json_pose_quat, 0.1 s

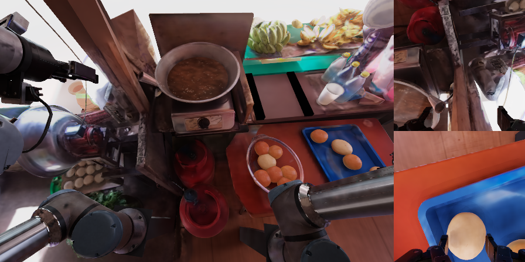R 335 -762 57, 18 0 -98, 4 100 1, 54. L 374 371 513, 49 1 -87, -1 100 1, 87. Camera 73 2 843, 45 9 -89, 11 -99 -5
{"right": {"position": [0.335, -0.762, 0.057], "rotation": [0.089, 0.021, 0.996, 0.002], "gripper": 0.054}, "left": {"position": [0.374, 0.371, 0.513], "rotation": [0.256, -0.002, 0.967, 0.005], "gripper": 0.087}}

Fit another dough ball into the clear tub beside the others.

{"right": {"position": [0.336, -0.760, 0.034], "rotation": [0.085, 0.025, 0.996, 0.001]}, "left": {"gripper": 0.088}}
